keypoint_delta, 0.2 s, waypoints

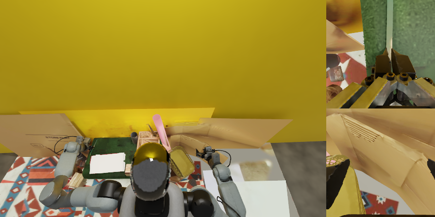R 309 1149 504, -18 57 80, 98 0 22, 92. L -640 1314 578, 7 91 41, 99 -1 -14, 4. Camera 1322, 0 79 62, 100 0 0

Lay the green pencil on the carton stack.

L499479502496501500505501499
